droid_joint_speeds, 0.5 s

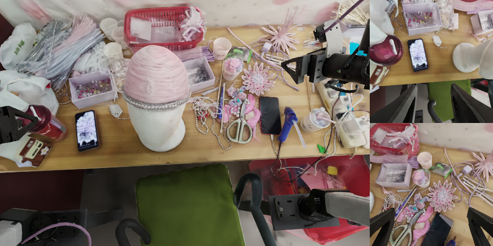R joints -3 80 69 -35 -23 -11, 387 -352 249, 66 36 -66, 36 -92 -15, 90. L joints -10 62 77 -75 10 -16, 231 329 286, 46 -26 -85, -1 -96 29, 40. Camera 48 -8 727, 34 -4 -94, -7 -100 2

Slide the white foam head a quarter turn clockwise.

[0.23, 0.26, -0.33, 0.92, -0.36, 0.00, 0.00, -0.49, -0.17, -0.51, 0.59, -0.04, -0.51, 0.79]
